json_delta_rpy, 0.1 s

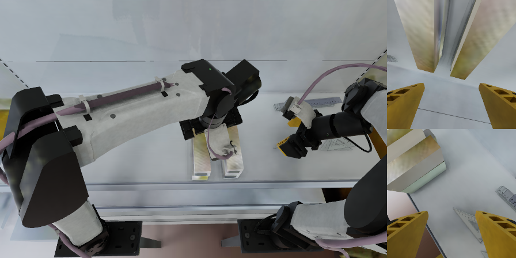R 249 -278 105, 29 46 -84, 82 -57 -3, 81. L 266 -56 136, 34 -4 -94, -26 96 -13, 93. Camera -28 -2 620, 50 -2 -87, -2 -100 1

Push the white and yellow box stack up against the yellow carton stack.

{"right": {"position": {"x": -0.8, "y": 6.2, "z": -3.3}, "rotation": {"roll": 0.3, "pitch": -0.5, "yaw": 2.8}}, "left": {"position": {"x": 7.3, "y": 7.8, "z": 1.0}, "rotation": {"roll": 0.0, "pitch": -0.2, "yaw": 1.6}, "grip": 1.00}}
